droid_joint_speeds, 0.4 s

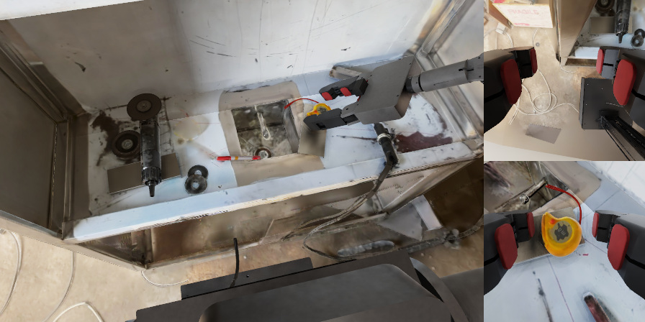R joints 4 30 146 85 -47 27 -56, 576 -313 38, 43 48 -76, 76 -65 1, 106. L joints -73 34 4 -82 58 -132 139, 263 491 342, 33 -5 -94, -1 -100 5, 106. Camera 70 44 840, 42 -9 -90, -21 -98 0

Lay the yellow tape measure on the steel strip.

[0.12, -0.01, -0.01, -0.01, -0.01, 0.12, 0.05, 0.00, 0.00, 0.00, 0.00, 0.00, 0.00, 0.00, 0.00, 0.00]
